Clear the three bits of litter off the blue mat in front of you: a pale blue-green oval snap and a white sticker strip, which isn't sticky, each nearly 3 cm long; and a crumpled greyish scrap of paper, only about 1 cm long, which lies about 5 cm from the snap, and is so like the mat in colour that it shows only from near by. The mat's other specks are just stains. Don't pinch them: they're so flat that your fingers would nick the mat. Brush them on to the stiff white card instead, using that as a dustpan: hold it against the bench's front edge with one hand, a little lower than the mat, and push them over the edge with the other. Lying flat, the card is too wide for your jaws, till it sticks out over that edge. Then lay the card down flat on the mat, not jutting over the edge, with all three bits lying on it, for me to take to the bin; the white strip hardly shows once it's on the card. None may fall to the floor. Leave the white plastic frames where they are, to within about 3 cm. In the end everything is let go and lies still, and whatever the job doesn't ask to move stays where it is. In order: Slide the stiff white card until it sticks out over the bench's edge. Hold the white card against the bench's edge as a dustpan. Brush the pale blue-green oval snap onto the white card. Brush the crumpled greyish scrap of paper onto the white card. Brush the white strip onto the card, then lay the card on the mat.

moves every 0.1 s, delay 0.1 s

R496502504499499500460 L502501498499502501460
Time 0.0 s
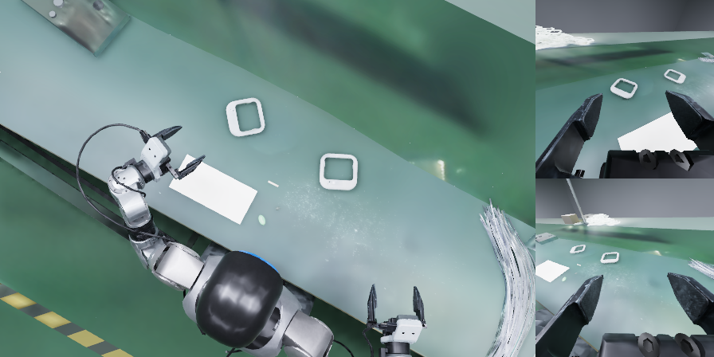C581 R568783238504525597600505494083e526790188 L458786318577527558562493422082e434797256

R492503509499497499460 L504503496499504503460
R489504512498496499460 L505504495499505504471
R489504513498495498460e497494491 L506504495499506504490e486492494
R488505514497495498463e497492488 L506503495499506504500e484491494
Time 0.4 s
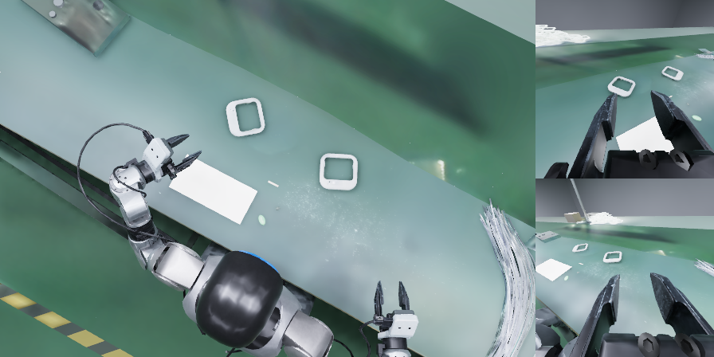C581 R565784241502527596600505497030e525790188 L459787317578531555559494420042e433796255

R486504515498494499478 L507501495499507503500
R488501514499495499500 L507500496499505501500
R488502512499495499500 L505502496499505502500
R488503511498495498500 L505503495499505503500
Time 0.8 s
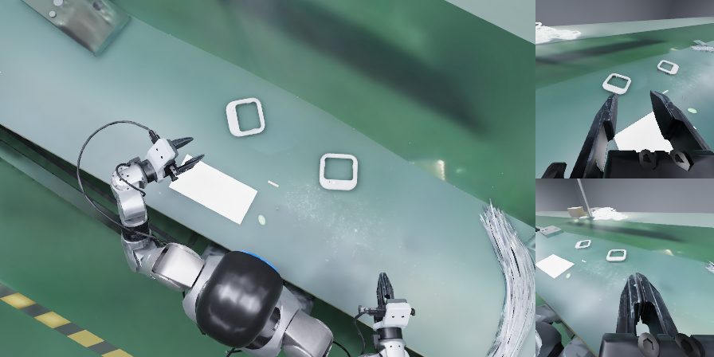C581 R562786245497529596600505502000e525789185 L461788315580535549554495416041e429793254

R487505512498495498500e500496495 L505503495499505504500e488491497
R487505512498496498500e500496494 L504504495499505504500e486490497
R486504513498495499500 L505503495499506503500
R486503513499494498500 L506502496499506502500
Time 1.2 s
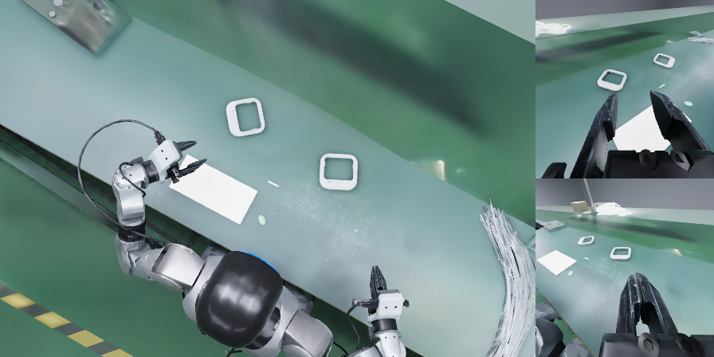C581 R558788249493532594600504506000e525788185 L463790313581540543548495413041e426791253

R488503511498495499500 L504502497499505503500
R488504510498496498500 L503503497499504503500
R487504511498496498500 L503504496499505503500
R486505511498495498500 L503504496499505503500e491491500
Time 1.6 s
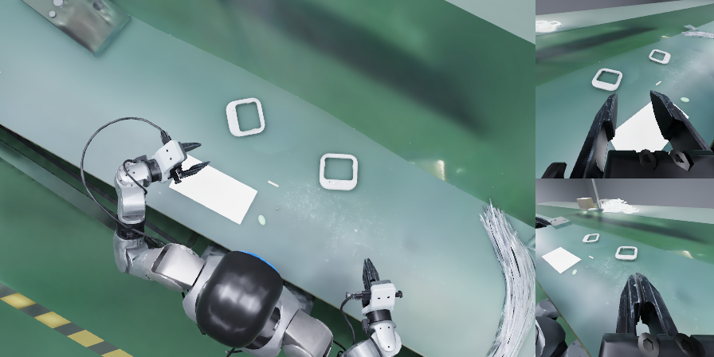C581 R554789253488534593599503512000e525788185 L464792312582543537543496410041e424790254

R486505511498495499500e504497497 L503505497499505504500e490490501
R486504511498495499500e505496496 L504504497499505503500
R485504511498495499500 L504503497499505503500
R486503510499496499500 L502503497499504503500
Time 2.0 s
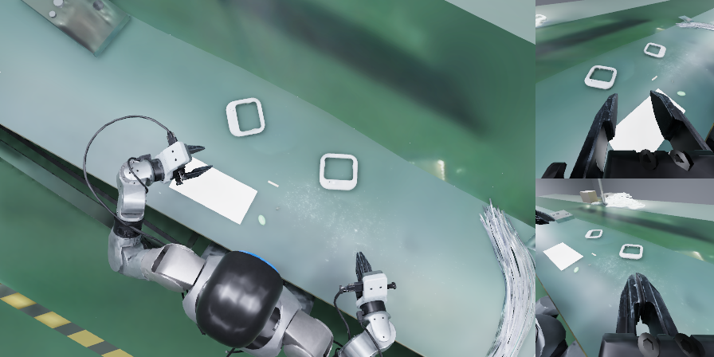C581 R550791256484537592599502516000e527788184 L466794310583547531537496407041e422787254

R486504509498496499500 L502503497499504503500
R486504509498496498500 L502504498499504503500
R485504510498495498500 L502505498499505504500
R485505510498495498500e508497499 L501505498499505504500e493490504
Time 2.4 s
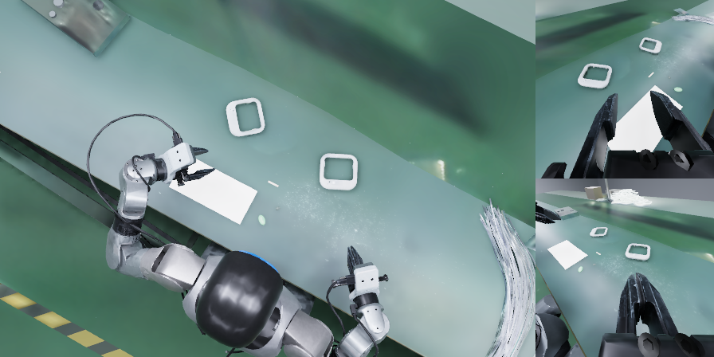C581 R545793259480539590598502521000e528788185 L467796308582551525532495405041e421786255

R485505510498495498500e510496499 L502505498499505504500e493490504
R484505510498495499500 L503504498499505503500
R484502509500495500500 L503503499500504502500
R485503508499495499500 L502503500500504502500
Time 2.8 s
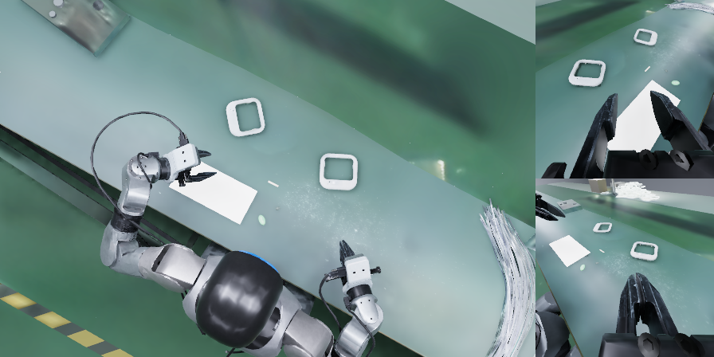C581 R541795262476542588597501526000e530787185 L468798307581556518525494403041e419783256

R485504507499495499500 L501503500500504503500
R484504508498495498500 L501504500500505504500
R484504508498495498500e511498503 L501504500500505504500
R483504508498495498500 L501504500500505504500e495491506
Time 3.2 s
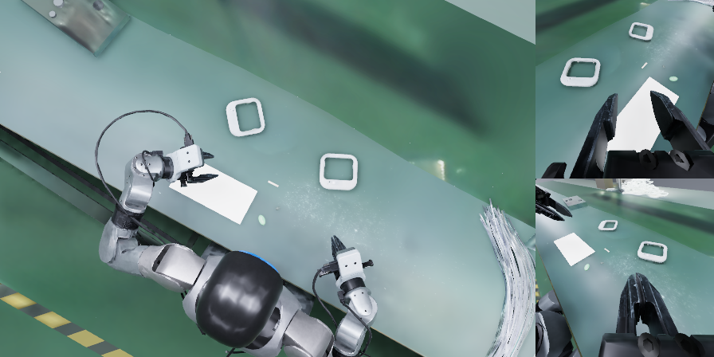C581 R537797265473545585595501530000e533787186 L470800306580559512520493402041e419782258

R480502509500494499500 L501505500499504504500e495490506
R481500508500495500500 L501503500500504502500
R482500507500495499500 L501504501499503502500
R481500506500494499500 L501503502500504502500
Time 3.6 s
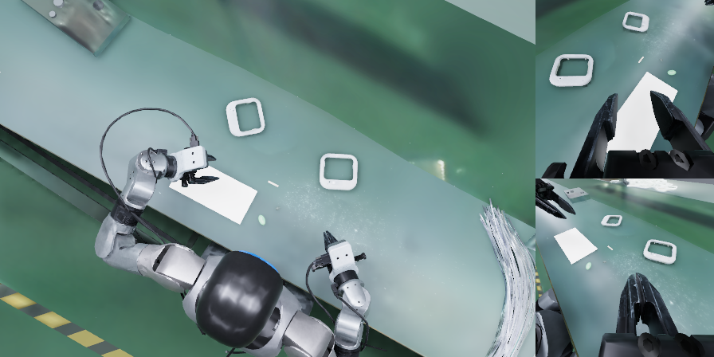C581 R533800268470548582594501534000e537786188 L470803304578563506514492401041e418780260

R479500507500494499500 L501504502500505503500
R479500507500494499500 L500505501500505503500
R478501506499493500500e509502511 L500505501500505504500
R478501506500494500500 L500504501500504504500e498490508
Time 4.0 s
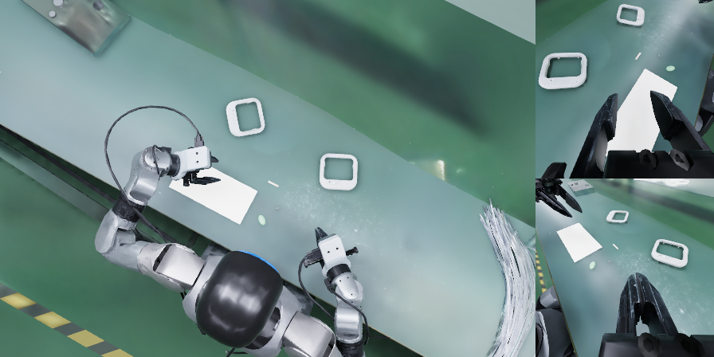C581 R528801270466550579592501539000e542785190 L471805304576565500507491401041e418779262

R482501505500495499500 L500503502500504503500e497490507
R483501504500496499500 L501503502500504502500
R483501505501496499500 L501504502500504502500
R481501505501497499500 L500504503500504503500
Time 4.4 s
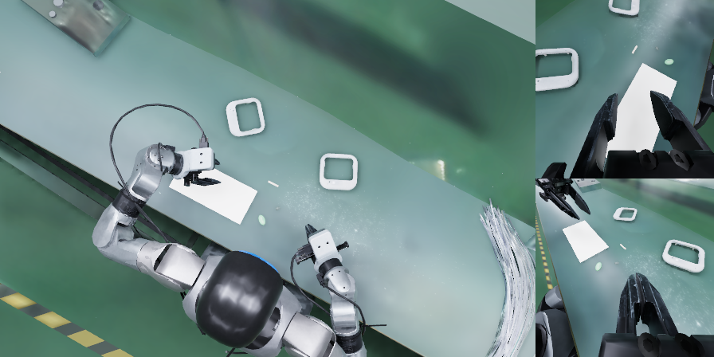C581 R522804272462552577590502543000e543787194 L471808303573568494502489401041e417776264

R481501506501497499500 L499504503500504504500
R482501505501497499500 L499504503500504504500
R482500505501497499500 L499504503501504503500
R484500504 L500504504501504503500
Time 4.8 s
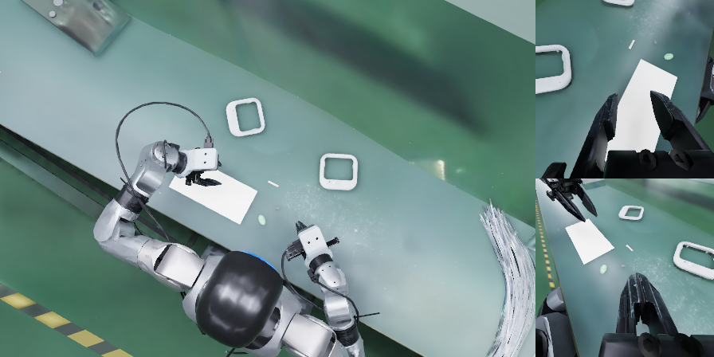C581 R517805273461553575589502545000e543789198 L472810302569571488496487401041e418776267

R488499503 L499501504501502502500e499491507
R489498502e503499504 L499501504501502502500e499490506
R490497503e504499505 L500501504
R487498503502498501500 L502502504500501499500
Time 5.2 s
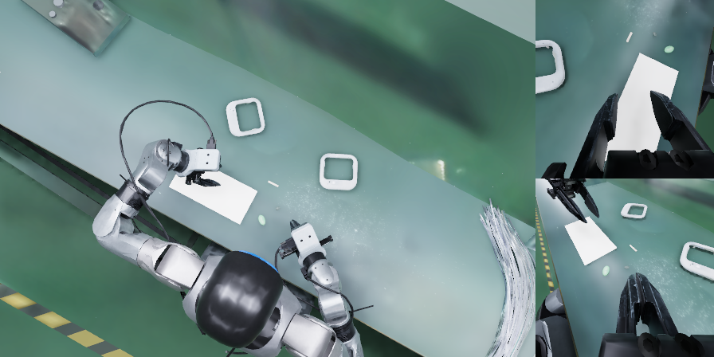C581 R514807274461554575589501546000e542790200 L471813302566574484492486401041e418774269

R488499503 L501501506501501500500
R489500503 L500501506
R491499503 L499501505501501501500
R493499504 L500500505
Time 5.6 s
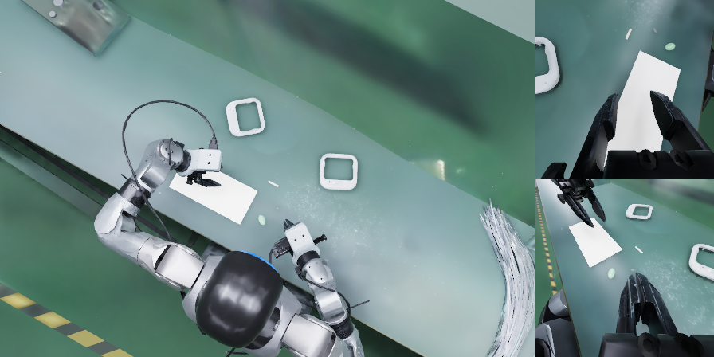C581 R510807274460553574588502547000e543790201 L471815302565574482490485402041e419774270

R493498504 L500500505
R494499503 L500499505502500500500e500494504
R494499502e503499504 L501499505e500493505
R494500502e504499504 L501498506502501500500
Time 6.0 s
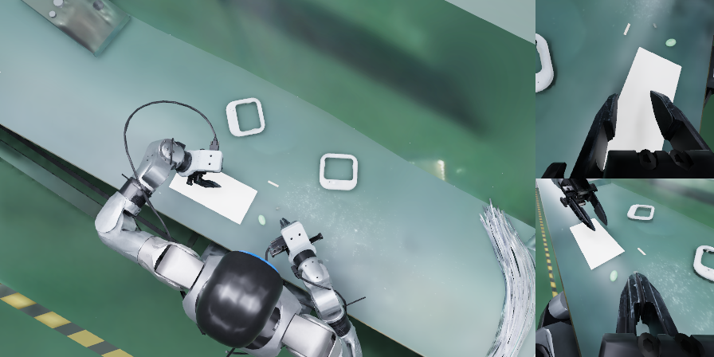C581 R508808275460553575588501547000e542791202 L471816301563575481489484402041e419774270

R492499502 L502498506
R491498502 L501498507
R492498503 L500499506501500500500
R493499502 L500499506
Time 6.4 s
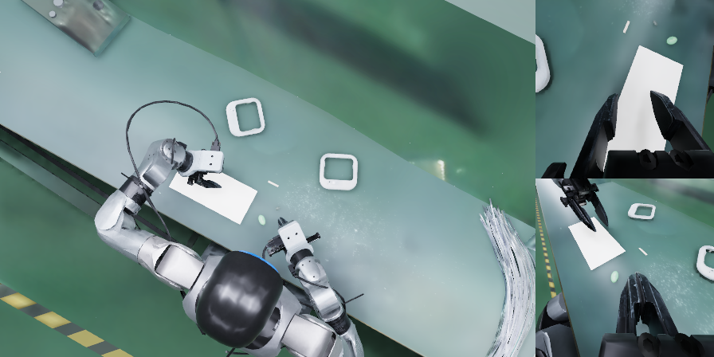C581 R507809276460553575588501547000e542791203 L471817301562575480488484402041e419773271

R493499503 L500499506501501500500
R494498503 L501499505
R495497503 L501498506
R497498502e504498503 L501497505
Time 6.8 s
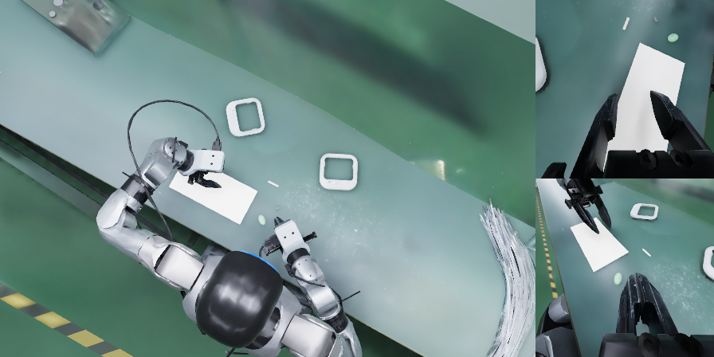C581 R505809276460553574588501547000e542792204 L471818301561576478486483402041e420773272

R498497502e505498503 L500496506
R497496501 L501495506
R496496501 L501495507
R497496501 L501495507
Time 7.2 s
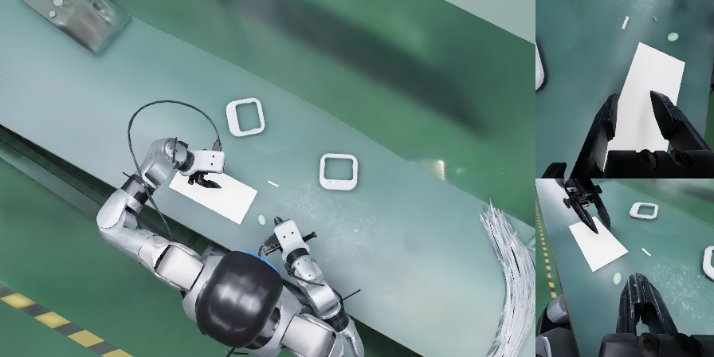C581 R505810276460554574589501547000e543791205 L472819301561576478486483402041e420774272

R498496501 L500496506
R499497501 L500497503
R499497501 L500498502
R499498500
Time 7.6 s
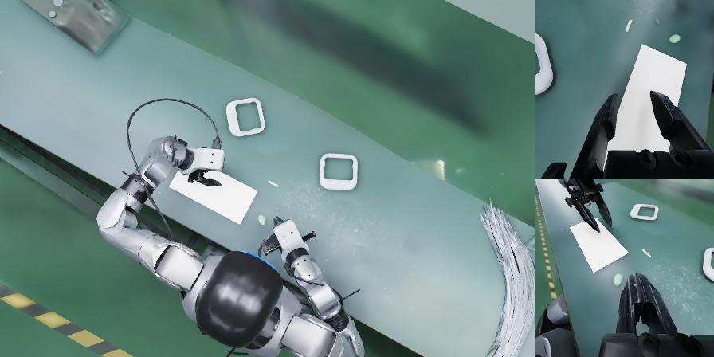C581 R505809276460553575588500547000e543791205 L472818303562576480486485402041e420774272

hold
hold
hold
hold
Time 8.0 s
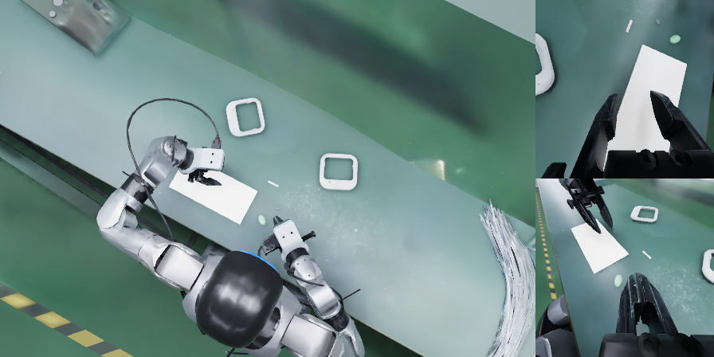C581 R504809277460552575588500547000e543791205 L472818303562576480487485402041e420774272

L500505500
L499509499
L499513499
L499514500
L499511500
L500506500
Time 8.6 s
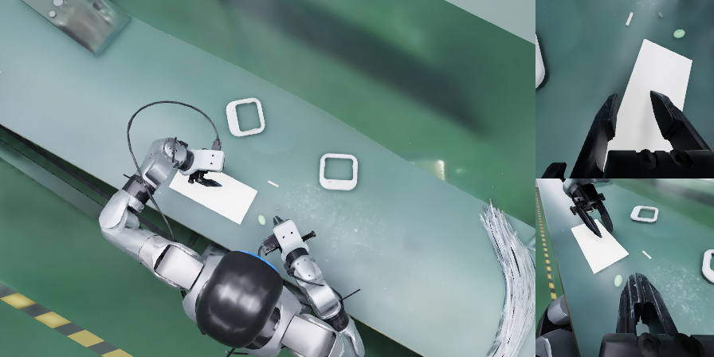C581 R504809277460552575588500547000e543791205 L472821303563575479486485402041e421775272

L495505492
L492505486
L488504478
L485504473
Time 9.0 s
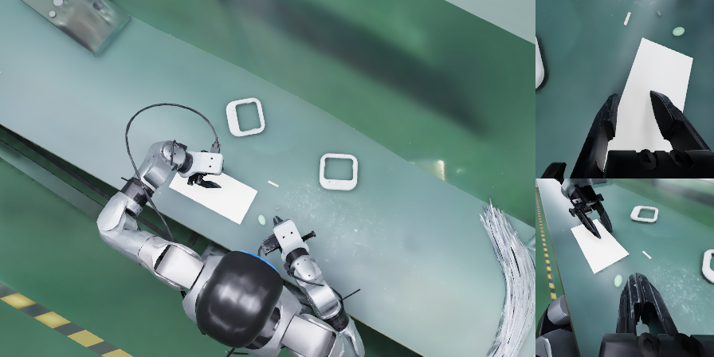C581 R504809277460552575588500547000e543791205 L471821301563575481485488402040e419775269

L484503470
L484503469
L484503470
L484502470
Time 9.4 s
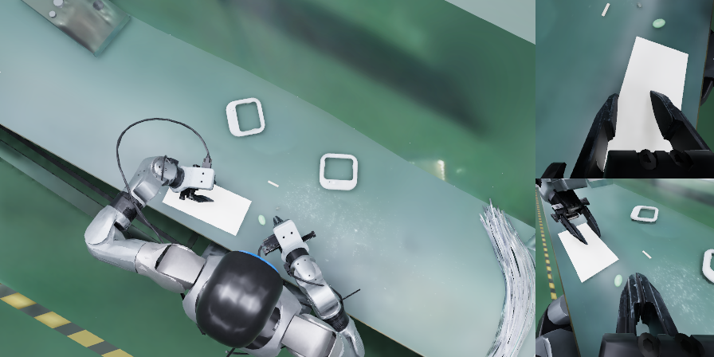C581 R504809276460552575588500547000e543791205 L466821292564575482486488402040e414771262

L484502470
L484503471
L486503474
L487503477
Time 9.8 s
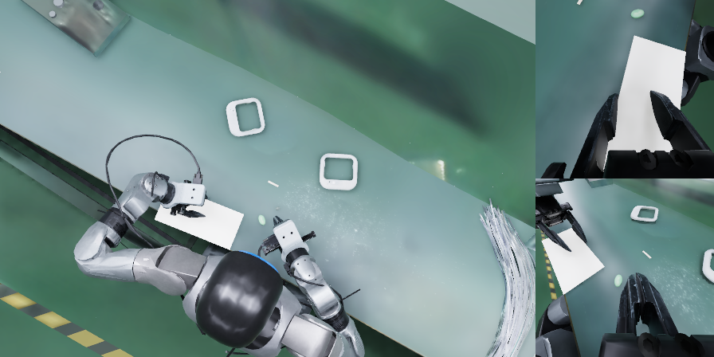C581 R504809276460552575588500547000e543791205 L461821283563575481486487402040e411768254

L491503485
L494503491
L498492497
L501481500
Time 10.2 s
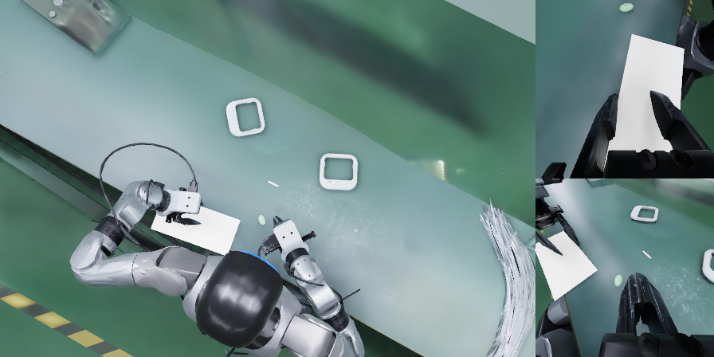C581 R504809276460552575588500547000e543791205 L458821279563576481486487402040e410766249

L501479499498494494505
L499484497499488488505
L496490494498485483500
L495491494497485482500
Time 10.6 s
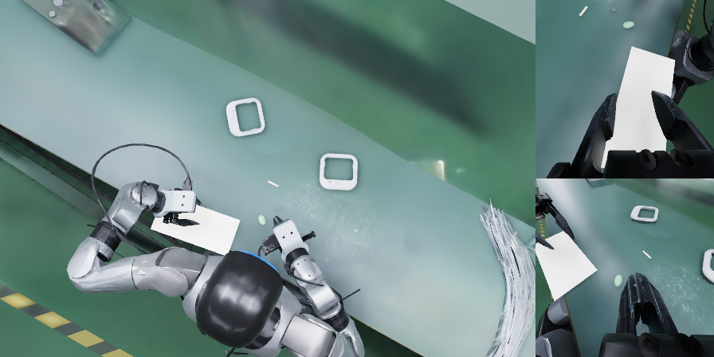C581 R504809276460552575588500547000e543791205 L458815279570570486494487401044e410765245

L495491493496486482500
L494491491495486482500
L494491491494486482500
L493491490493486481500
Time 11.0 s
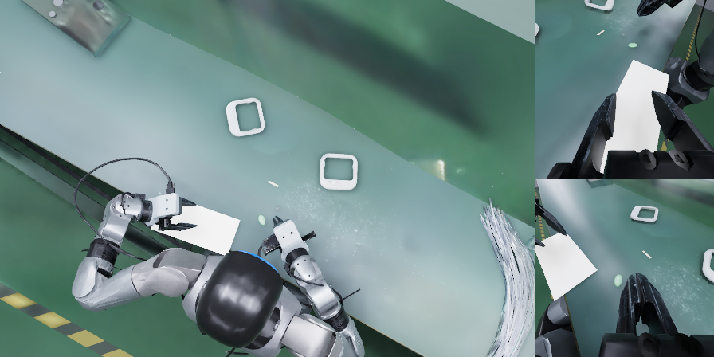C581 R504809276460552575588500547000e543791205 L457812277584553497507484402045e412768236

L493492489492486481500
L493493488491487481500
L493494487489487482500
L493494487488487482500e503496490
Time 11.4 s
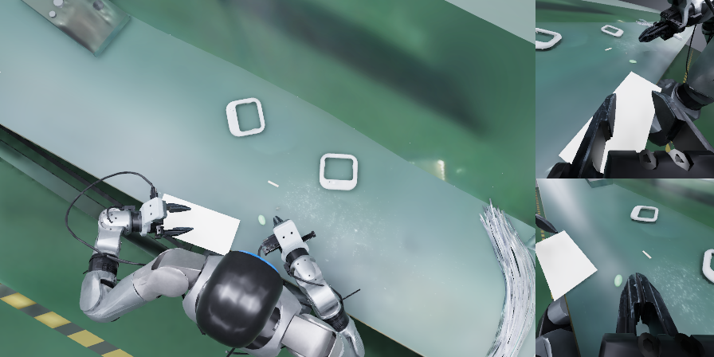C581 R504809276460552575588500547000e543791205 L455809275594534509518474405045e415771230

L493494487487487482500e501494491
L493495487487488482500
L493496487486487482500
L492497486485487483500
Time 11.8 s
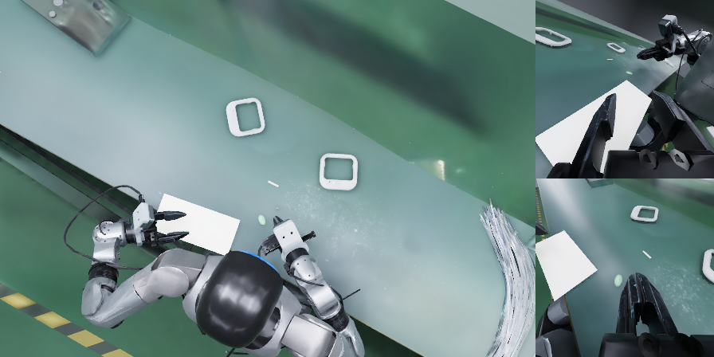C581 R504809276460552575588500547000e543791205 L453806272597516519524459412045e416771227

L492498486483487484500
L492499486483487485500e502493491
L493501485482487485500e501492492
L493502485482487485500
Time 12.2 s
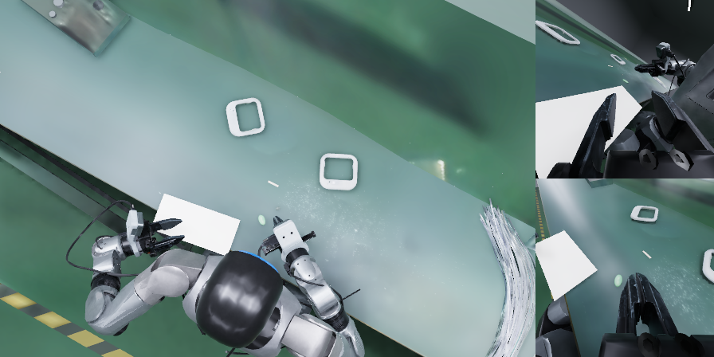C581 R504809276460552575588500547000e543791205 L450805269595502531526441424045e418771224

L493503486482487486500
L493504485481487487500
L494506485480486488500
L495507485480486488500
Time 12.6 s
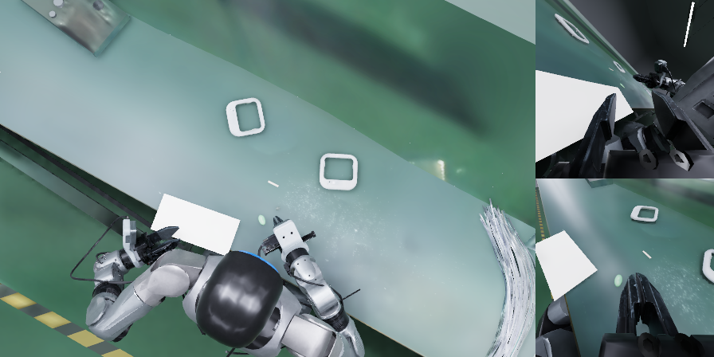C581 R504809276460552575588500547000e543791205 L448806266589494545525425439045e419770221

L495508486479486489500
L495510487479485489500
L496511488479485490500
L497511488479485490500
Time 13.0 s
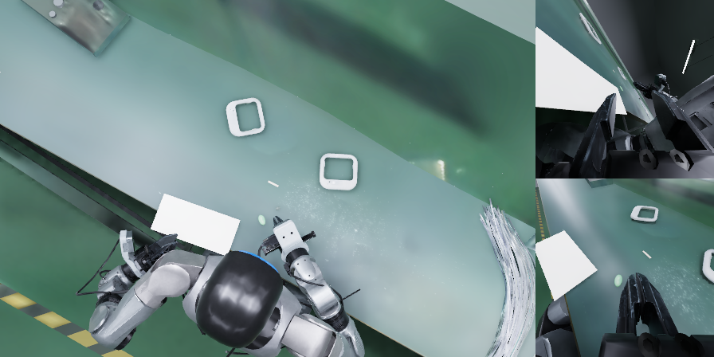C581 R504809276460552575588500547000e543791205 L447808264580493559522411459045e421769218

L498511488479485491500
L499511489479484491500
L499512490479484492500
L499512490479484492500
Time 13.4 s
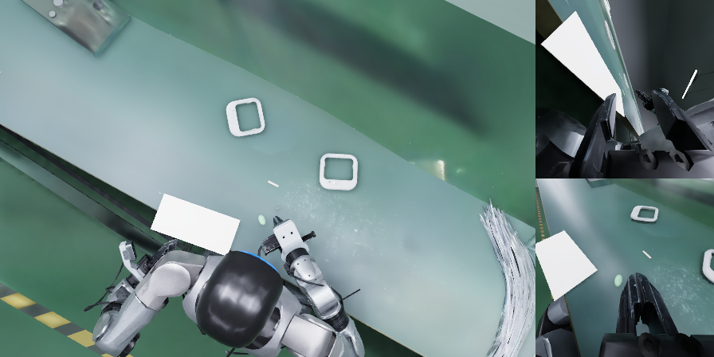C581 R504809276460552575588500547000e543791205 L446811262568499573518403481045e423767214

L500512490479483493500
L501512490479483493500
L502512491484487494500
L502512492489491496500
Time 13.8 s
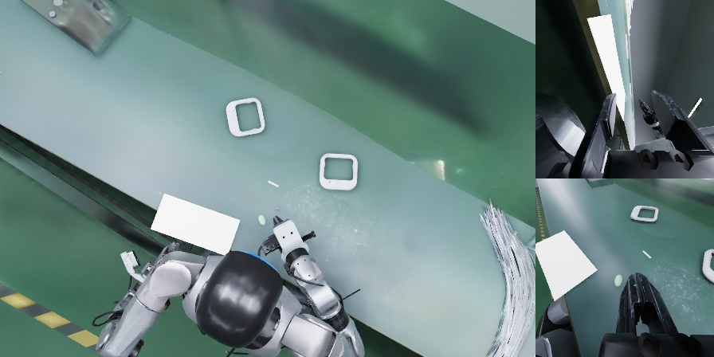C581 R504809276460552575588500547000e543791205 L446814262554510584512401504045e426765211

L502512491491494498500
L502512491492495498500
L503512491492496498500
L503512491492496498500
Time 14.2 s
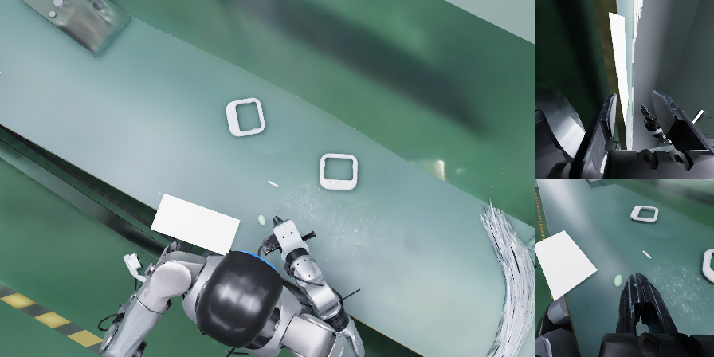C581 R504809276460552575588500547000e543791205 L446817262549514586510401510045e427765210

L502510490493496498500e510501493
L502507490494497498500e509500493
L502505490495499499500
L501504491496500500500
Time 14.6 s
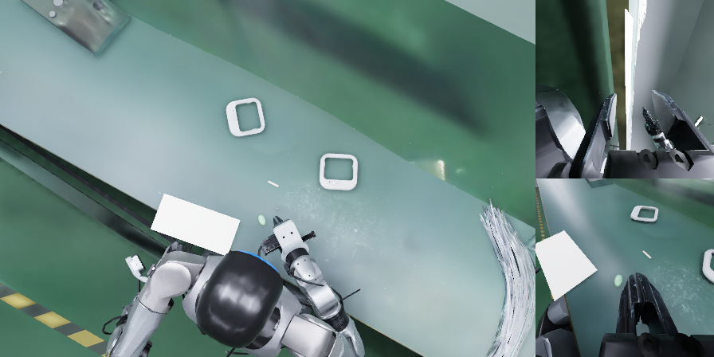C581 R504809276460552575588500547000e543791205 L446819262546515587507401514045e429767209

L501504491496500500500
L502503491496500500500
L502502493497500500500
L501501495
